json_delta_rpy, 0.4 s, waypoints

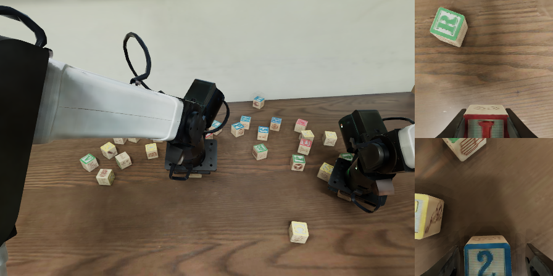R 328 -311 24, 38 -29 -88, -60 -80 1, 50. L 392 45 73, 46 -7 -88, -13 -99 1, 29. Camera -1 43 491, 76 -5 -65, -8 -100 -1

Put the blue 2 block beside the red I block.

{"right": {"position": {"x": 0.0, "y": 0.0, "z": 0.1}}, "left": {"position": {"x": 2.8, "y": -13.2, "z": -1.3}, "rotation": {"roll": 1.4, "pitch": -0.9, "yaw": 6.2}, "grip": 0.16}}
